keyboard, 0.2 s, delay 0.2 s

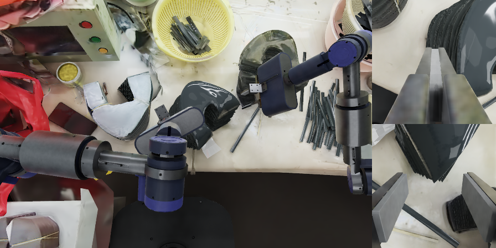R 207 703 263, -43 90 -1, -2 0 100, 44. L -34 633 165, -4 93 35, 87 -14 46, 0. Camera 845, 1 97 25, 100 -2 0

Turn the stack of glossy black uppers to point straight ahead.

R> f5 s1 x2 L> d1 f11 w1
